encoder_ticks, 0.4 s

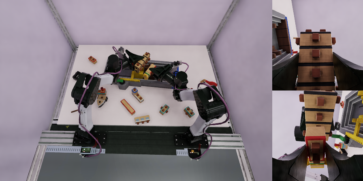R joints 18 99 37 67 -28 86, 378 -67 202, 69 72 8, 14 -2 -99, 31. L joints -21 116 66 52 34 -86, 453 -3 204, 57 -82 2, -9 -4 100, 63. Camera -168 6 935, 48 2 -88, 2 -100 -2
2252,3173,2463,2814,1732,3027,31,1804,3364,2801,2636,2440,1065,63

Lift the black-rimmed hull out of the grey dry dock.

2279,3202,2469,2842,1744,3058,0,1804,3361,2796,2652,2423,1065,22
